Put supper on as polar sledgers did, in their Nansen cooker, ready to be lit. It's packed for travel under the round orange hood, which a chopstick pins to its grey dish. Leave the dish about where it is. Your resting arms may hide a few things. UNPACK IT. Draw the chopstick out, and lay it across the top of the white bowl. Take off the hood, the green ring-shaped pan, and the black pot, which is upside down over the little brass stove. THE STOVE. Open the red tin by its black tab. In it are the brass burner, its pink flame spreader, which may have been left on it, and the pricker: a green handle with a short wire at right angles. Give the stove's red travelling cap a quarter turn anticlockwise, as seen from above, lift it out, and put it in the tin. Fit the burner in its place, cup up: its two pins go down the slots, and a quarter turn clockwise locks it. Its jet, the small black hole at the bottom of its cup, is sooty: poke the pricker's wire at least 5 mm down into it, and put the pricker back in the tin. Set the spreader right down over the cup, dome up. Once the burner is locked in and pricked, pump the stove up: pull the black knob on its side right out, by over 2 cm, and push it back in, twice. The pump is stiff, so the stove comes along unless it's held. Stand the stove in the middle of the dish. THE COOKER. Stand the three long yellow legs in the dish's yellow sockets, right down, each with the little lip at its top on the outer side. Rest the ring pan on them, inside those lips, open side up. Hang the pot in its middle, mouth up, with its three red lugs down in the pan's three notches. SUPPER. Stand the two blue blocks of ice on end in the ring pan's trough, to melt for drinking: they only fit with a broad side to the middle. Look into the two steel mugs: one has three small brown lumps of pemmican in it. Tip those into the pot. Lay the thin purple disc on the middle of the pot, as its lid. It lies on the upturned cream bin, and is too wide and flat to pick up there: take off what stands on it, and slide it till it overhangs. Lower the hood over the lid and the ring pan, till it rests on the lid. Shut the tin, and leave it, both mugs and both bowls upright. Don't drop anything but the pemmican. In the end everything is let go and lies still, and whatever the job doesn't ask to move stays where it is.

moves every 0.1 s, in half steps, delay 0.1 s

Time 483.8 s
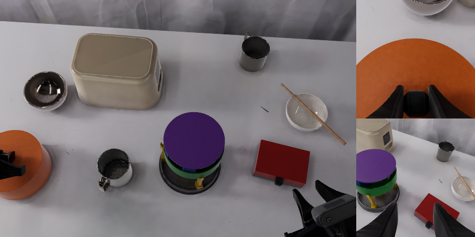C564 R556662295471552580593495536036 L391720333509574566599498489024

L502486502
L504488502
L502488502
L502486502
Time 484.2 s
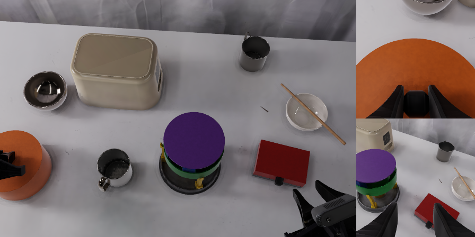C564 R556662295471552580593495536036 L391720332509575566599497489024

L502486504
L504488504
L504488504
L502488502
L502486502
L502488502
L512450503504504504490
L522412502506506506490
L554390504511512509490
L584390504513518513490
L606398503513522513490
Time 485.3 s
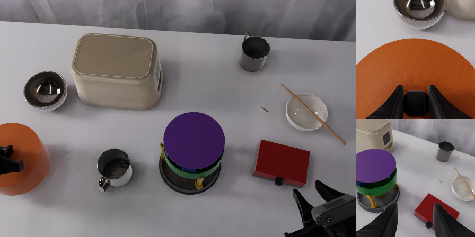C564 R556662295471552580593495536036 L397706333510572569599502484024

L612404502513524511490
L615406504513526509490
L617410504513528509490
L604422503511526507490
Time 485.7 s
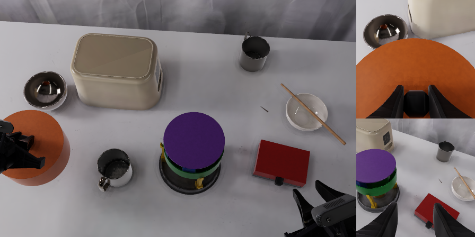C564 R556662295471552580593495536036 L417692334518569570595507469024

L590434502508522505490
L578442503508518503490
L552456502506512504490
L554456502506512502490
